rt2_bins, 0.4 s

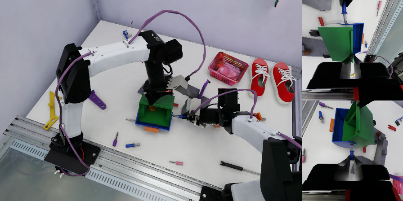R 246 -73 76, 0 89 -46, 95 15 28, 11. L 233 59 138, -25 -30 -92, -95 -12 29, 5. Camera -153 -67 800, 50 17 -85, 33 -94 1

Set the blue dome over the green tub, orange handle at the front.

0 126 127 130 128 128 128 255 128 128 128 128 128 128 255
